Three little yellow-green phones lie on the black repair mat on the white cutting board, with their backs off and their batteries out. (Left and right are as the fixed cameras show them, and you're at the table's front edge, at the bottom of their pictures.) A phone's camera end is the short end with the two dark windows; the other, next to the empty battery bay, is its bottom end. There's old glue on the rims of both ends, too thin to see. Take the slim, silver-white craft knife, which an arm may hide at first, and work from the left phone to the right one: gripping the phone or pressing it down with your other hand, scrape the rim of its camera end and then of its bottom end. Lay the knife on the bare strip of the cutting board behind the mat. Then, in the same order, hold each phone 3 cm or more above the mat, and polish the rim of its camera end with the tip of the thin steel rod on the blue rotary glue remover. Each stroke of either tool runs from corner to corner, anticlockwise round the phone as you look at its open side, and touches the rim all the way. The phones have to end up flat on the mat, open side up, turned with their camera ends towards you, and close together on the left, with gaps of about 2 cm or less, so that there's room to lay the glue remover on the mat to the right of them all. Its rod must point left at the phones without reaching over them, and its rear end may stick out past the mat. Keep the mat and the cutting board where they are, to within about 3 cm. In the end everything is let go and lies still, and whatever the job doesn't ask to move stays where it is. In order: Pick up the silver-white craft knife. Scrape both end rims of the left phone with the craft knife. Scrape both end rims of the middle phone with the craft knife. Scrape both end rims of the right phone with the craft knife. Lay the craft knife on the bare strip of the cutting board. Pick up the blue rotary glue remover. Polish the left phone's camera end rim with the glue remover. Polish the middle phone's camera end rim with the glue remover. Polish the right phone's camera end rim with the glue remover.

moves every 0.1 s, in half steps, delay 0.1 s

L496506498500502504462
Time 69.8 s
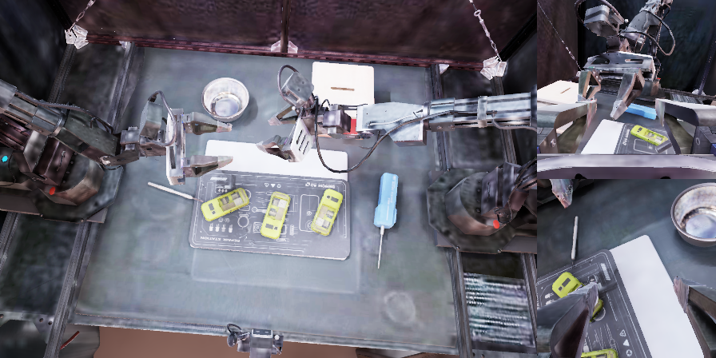C568 R499676347420556523539519590064 L484661333600499508492513599064

L494512496501504510462
L484524493499506522476
L476538494500510532494
L467552492503512542500
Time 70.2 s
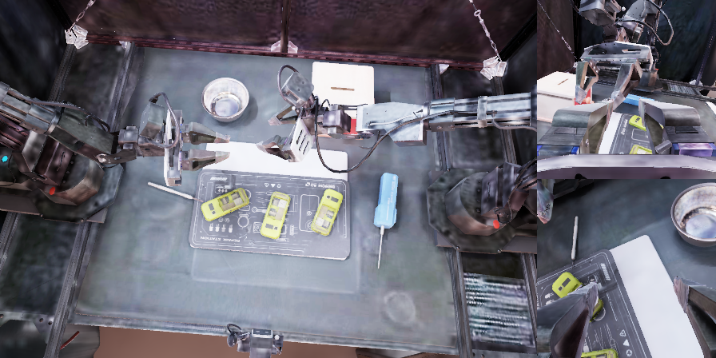C568 R499676347420556523539519590064 L482664332600508505494512599027

L463558492503512548500
L461562489506514554500
L463560486508516556500
L465556488510516557500
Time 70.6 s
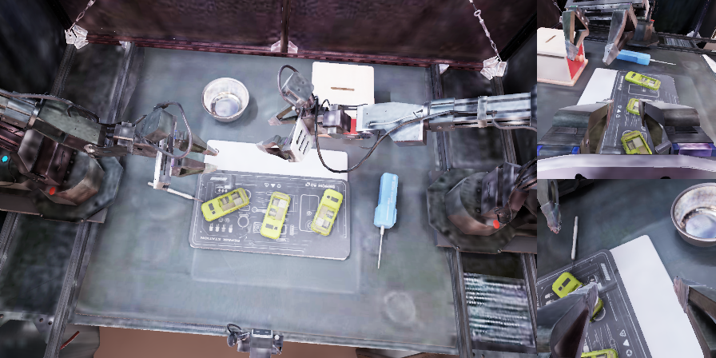C568 R499676347420556523539519590064 L475675329592539497500509600027

L469552488510516557500
L469550490510516561500
L469552490513518567500
L467554490515518573500
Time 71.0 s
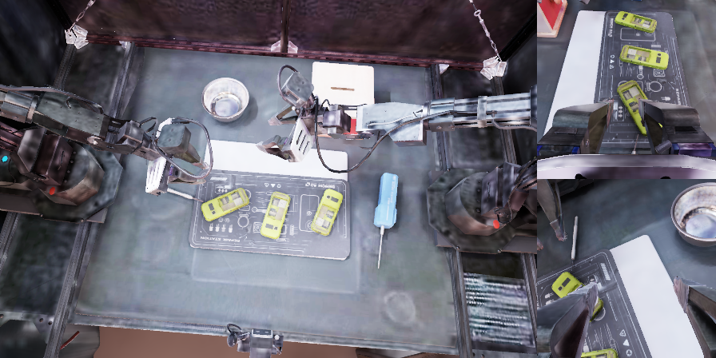C568 R499676347420556523539519590064 L466688326566575491509505599027

L467554490517520577500
L465554488520522583500
L465554484522524589500
L469550484522524587500
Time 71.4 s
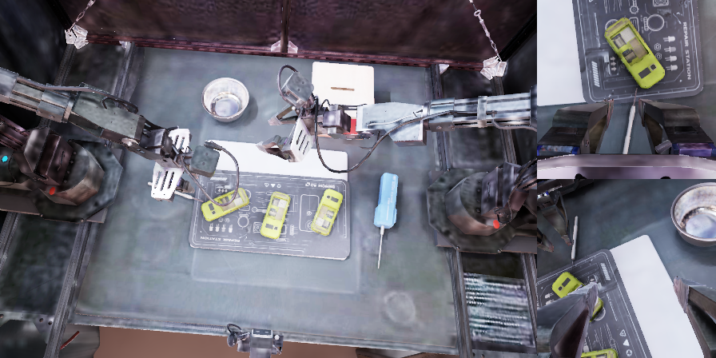C568 R499676347420556523539519590064 L460698325525597494519501598027

L471544486524524583500
L481530489518518559500
L491520493513514541500
L504506496505506518500
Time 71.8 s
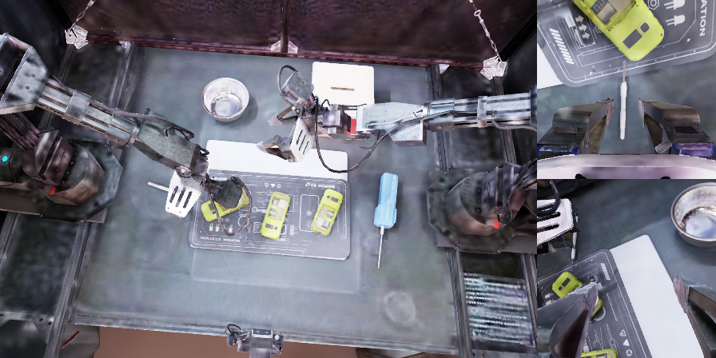C568 R499676347420556523539519590064 L454707323479598506531501595027

L506496496502502506500
L510492495
L510492495
L512494495
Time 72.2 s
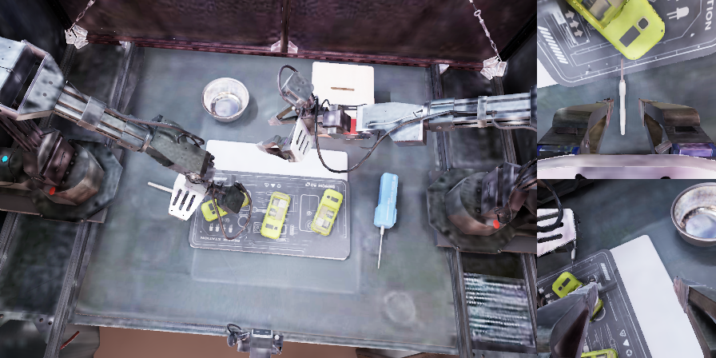C568 R499676347420556523539519590064 L453708323473596508532501595027

L512492495
L508494495
L504496498
L504498498
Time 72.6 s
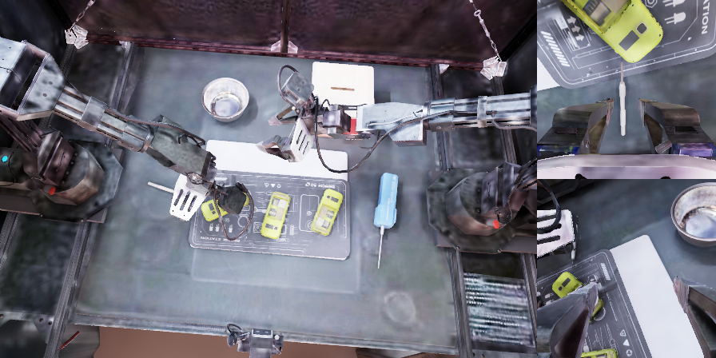C568 R499676347420556523540519590064 L454707323473596508533501595027

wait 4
L500504500500500500495
L498508502500500500495
L498518504
L498524506500498500500
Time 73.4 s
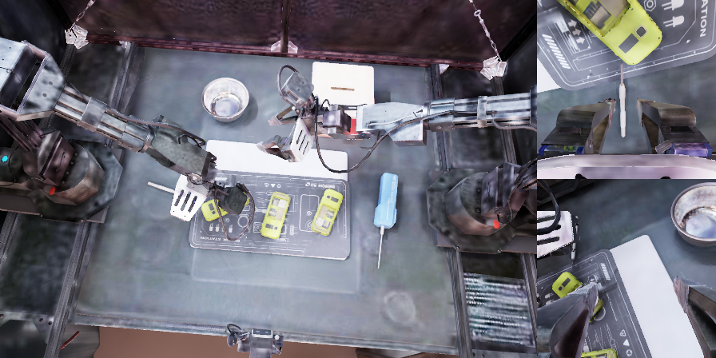C568 R499676347420556523540519590064 L455707323475596508533501594022

L495524508
L491522509
L488522507
L488522507
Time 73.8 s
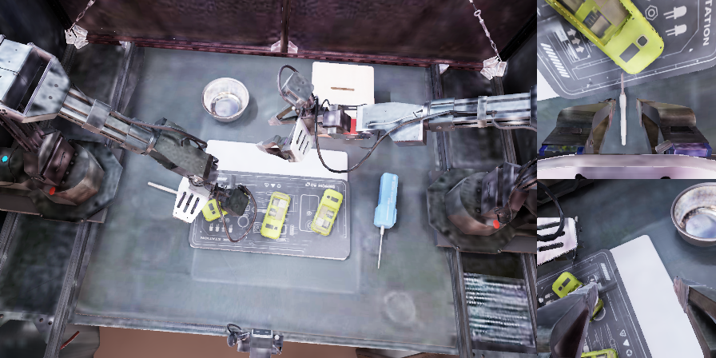C568 R499676347420556523540519590064 L456710322476597508533501594022

L489522509
L487522509
L487520509
L489516509
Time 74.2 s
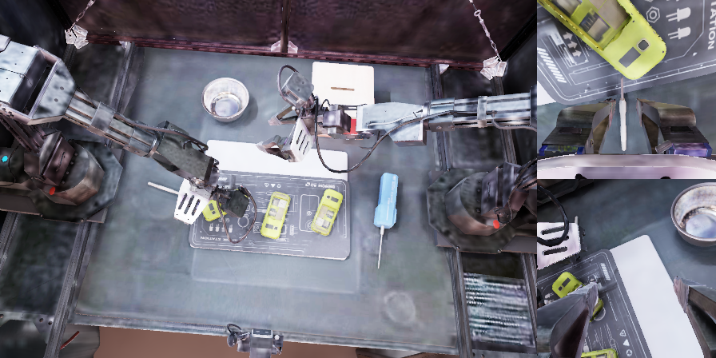C568 R499676347420556523540519590064 L456712322476597508533501594022

L488510507
L488508507
L486508507
L487508509
L488508507
L488508507
L490508507
L490508507
L488508507
L490506507
L488508507
L490506507
L488506507
L488504507
L490500507
L489496509
L489498509
L489498509
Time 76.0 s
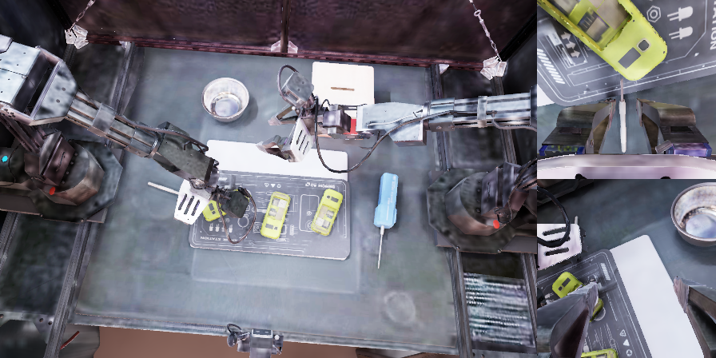C568 R499676347420556523540519590064 L455713322475597508533501594022

L492498507
L494498506
L494502506
L494506506
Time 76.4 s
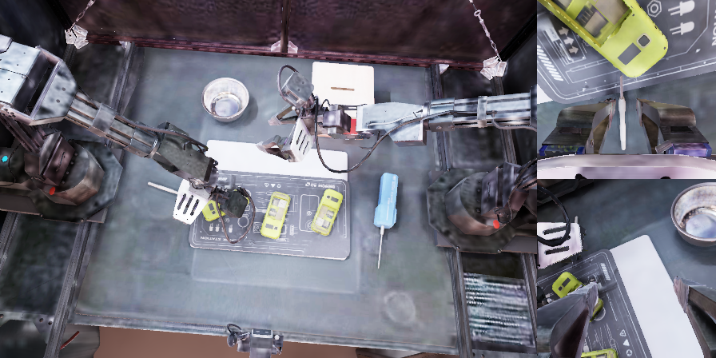C568 R499676347420556523540519590064 L455713323474596508533501594022

L496508504
L498508502
L496508502
L496508504
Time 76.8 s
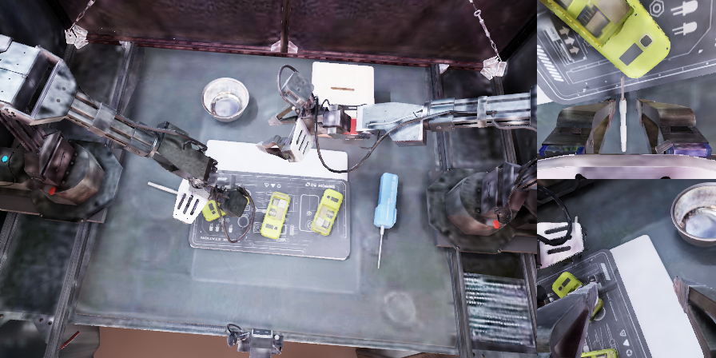C568 R499676347420556523540519590064 L455714323475597508533501594022

L494506504
L494506504
L494506504
L496506504
L496504502
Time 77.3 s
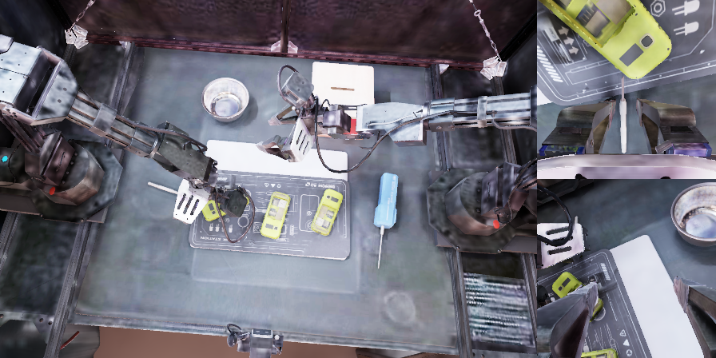C568 R499676347420556523540519590064 L455714323475596508533501595022

hold
hold
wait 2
L494500496500500502478
L494500496500500500478
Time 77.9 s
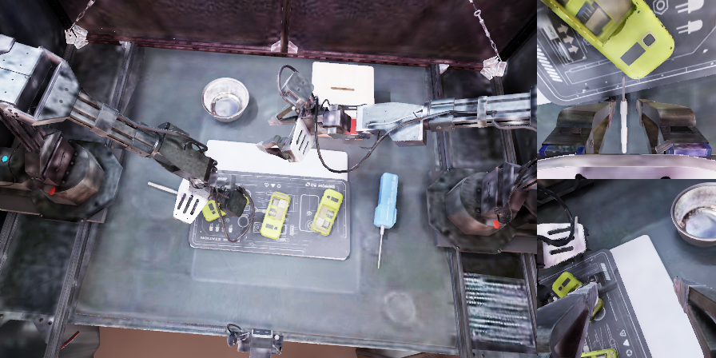C568 R499676347420556523540519590064 L454715323474596508532501595016

L494500496500500500491
L496500496500500500493
L498498496500500500493
L498498496500500500493
hold
L496498498
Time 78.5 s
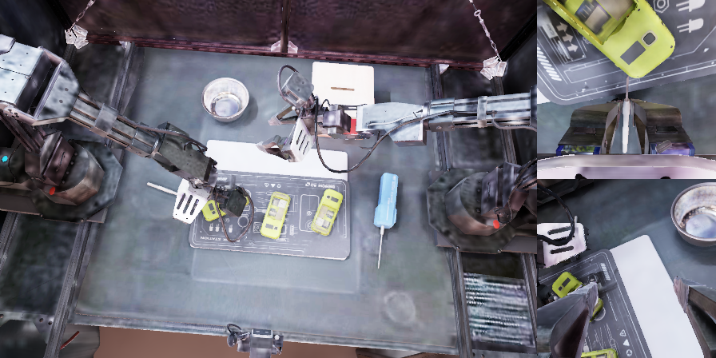C568 R499676347420556523540519590064 L454715323474596508532501595007

R500500498
R500500496502498498500
R501502488508492493500 L500490498
R503504482511486489500 L500482498
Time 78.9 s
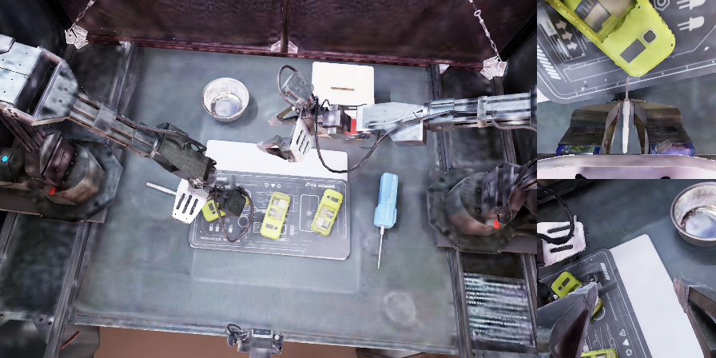C568 R499677347421556523539518590064 L453715324474596508532501595007

R504504468513478485500 L502462498
R501500458513474483500 L506444498
R499496454509472485500 L512434495498504496494
R499494454509470487500 L518430493498506494494
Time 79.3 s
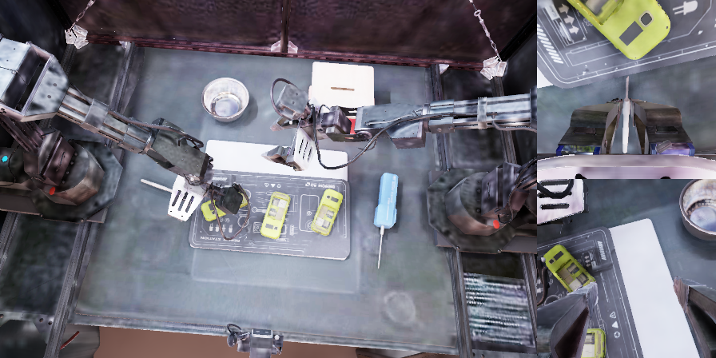C568 R501680343425563518528505596064 L452709324472596509532501595007

R499492454507468489500 L531440488495532490494
R499490452505466490500 L543452485491556487494
R499488452502462494500 L563470480489590483493
R499490452500462496500 L576480475489612481493
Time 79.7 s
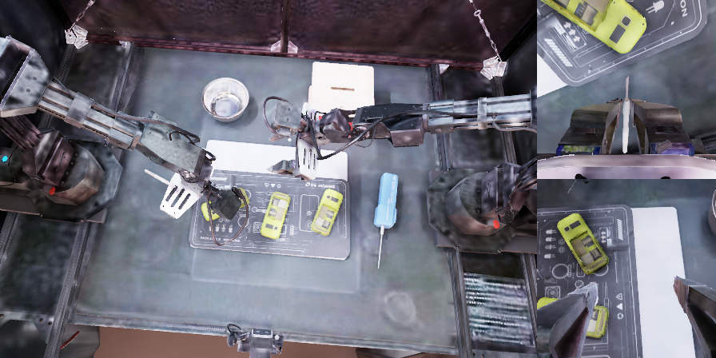C568 R502682336428569507507497600064 L455701323477597511554503584007

R499492456498462500500 L584486472493622480494
R497492458496462502500 L588488470497626482493
R499494462494464504500 L586490470503626484493
R500496464494464506500 L586492468507626485493
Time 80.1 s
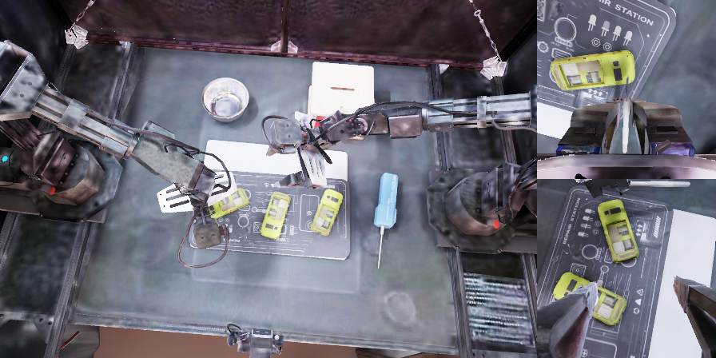C568 R503682327430571489480496598064 L466700319497599517598500522007

R500496464495466510500 L586494468511622489494
R502500466493470511500 L588492470513620491493
R502500474493478509500 L582492472517612491493
R505504482492486505500 L576492473517602491494
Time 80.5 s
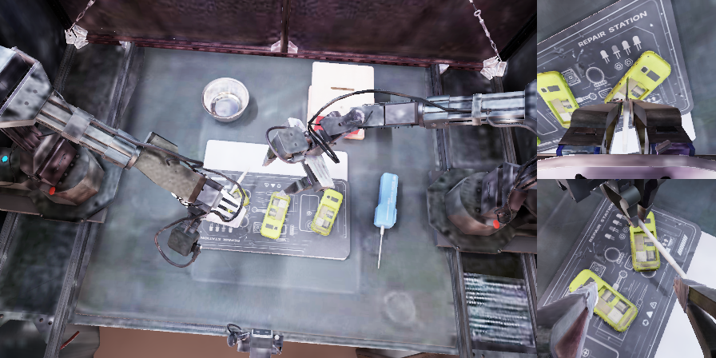C568 R503682321430566472459495591064 L480700315517597518579498439007

R503504490494494502500 L559492478514572493494
R504504494 L543492481510548493494
R504500496 L529492486506524494494
L521494491502510496494
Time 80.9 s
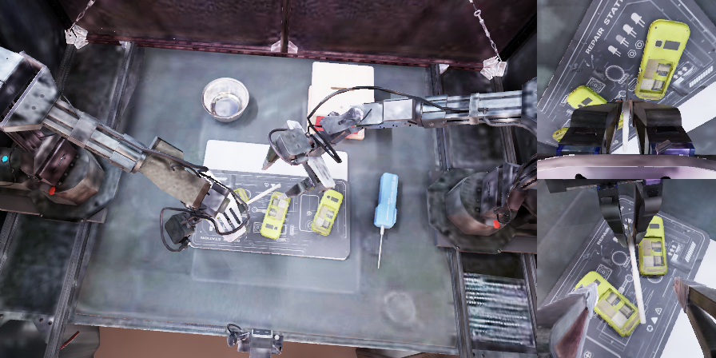C568 R503682321430564470457495590064 L486700313525595518555501416007

R504502496 L516492493
L514492493
L514494493
L512494493
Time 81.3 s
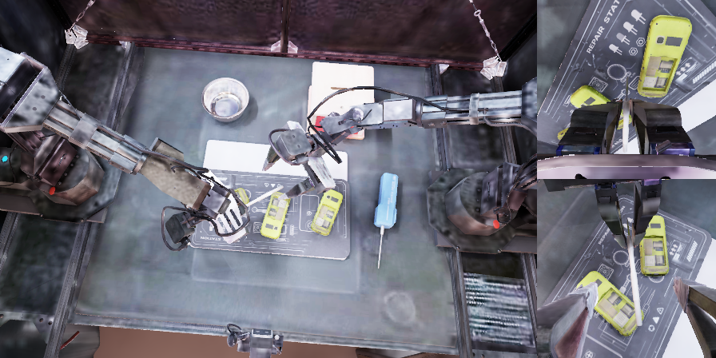C568 R503682320430564469457496590064 L487700313526595518553501415007

L510494495
L506498496
L504500498
hold
